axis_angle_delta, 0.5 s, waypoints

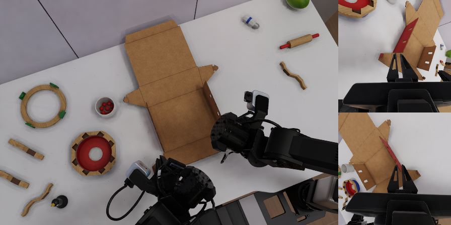R 279 -166 108, 58 -11 -81, -54 -79 -28, 10. L 246 46 85, 69 -6 -72, 43 -76 48, 10. Camera 171 51 843, 24 -9 -97, -36 -93 0

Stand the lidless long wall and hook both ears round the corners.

right position: -6.2 -1.2 -3.2; rotation: 0.66 -0.49 -0.57 36.0; gripper: 1.6
left position: -4.7 1.8 -3.0; rotation: -0.84 -0.17 0.52 38.4; gripper: 1.5
